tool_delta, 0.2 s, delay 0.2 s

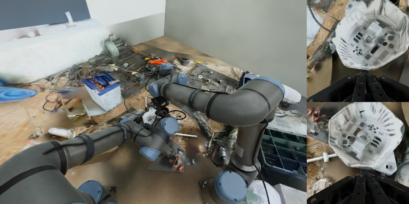R 40 740 610, -14 93 -35, -94 -1 35, 0. L -11 742 459, -28 84 47, 91 39 -16, 0. Camera 894, 1 73 68, 100 -1 0

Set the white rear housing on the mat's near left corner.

R409454464493501519500 L594532526492508518499
